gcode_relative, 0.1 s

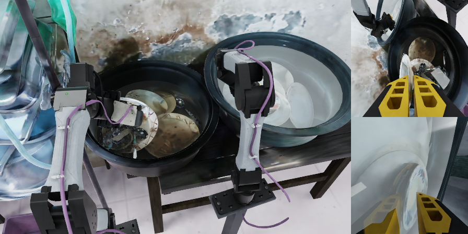R 325 -424 128, -14 -73 -66, -20 -63 75, 22. L 232 69 296, 27 -69 -67, -64 39 -66, 4. Camera -362 129 945, 62 -21 -76, -32 -95 0

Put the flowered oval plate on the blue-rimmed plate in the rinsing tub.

T2 G91 G1 X0.0 Y0.0 Z0.0 A0.0 B0.0 C0.0 S0.0
